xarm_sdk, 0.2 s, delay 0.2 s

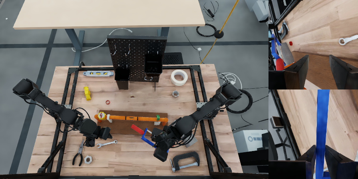R -215 -135 123, -26 38 -89, 83 -38 -41, 13. L -155 135 125, -23 -69 -69, 21 66 -73, 31. Camera -314 -31 1029, 45 2 -89, 0 -100 -3
right.set_servo_cartesian([-214.6, -134.9, 123.1, -155.3, -12.5, 59.7])
right.set_gripper_position(138)
left.set_servo_cartesian([-154.5, 135.1, 124.6, -133.4, -0.5, 162.0])
left.set_gripper_position(333)

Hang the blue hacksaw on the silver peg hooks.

right.set_servo_cartesian([-196.8, -135.9, 142.1, -149.5, -16.4, 57.3])
right.set_gripper_position(0)
left.set_servo_cartesian([-148.5, 125.2, 144.3, -124.5, -12.9, 171.6])
left.set_gripper_position(342)
